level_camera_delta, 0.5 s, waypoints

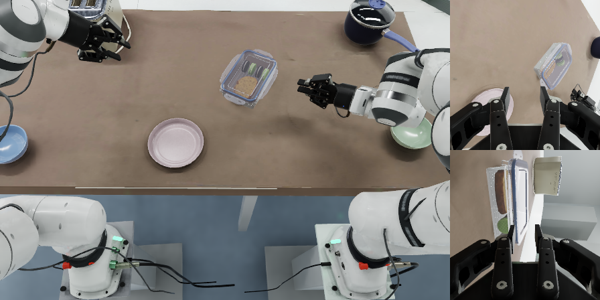R 252 796 628, -85 23 47, -20 -97 12, 30. L -280 639 622, 59 77 25, 70 -64 31, 45. Camera 911, 1 89 45, 100 -1 0

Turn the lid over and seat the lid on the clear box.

done
